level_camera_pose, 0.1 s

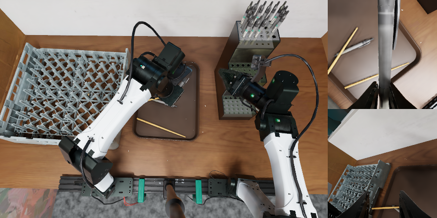R 192 580 331, -60 26 75, 67 67 31, 28. L 23 644 282, 28 94 17, 73 -9 -67, 10. Camera 906, -1 94 34, 100 1 0
R548645333440526575567567531028 L506661320528594517573491433010

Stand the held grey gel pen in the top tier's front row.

R539651326428521566546586523031 L506661320528594517573491433000
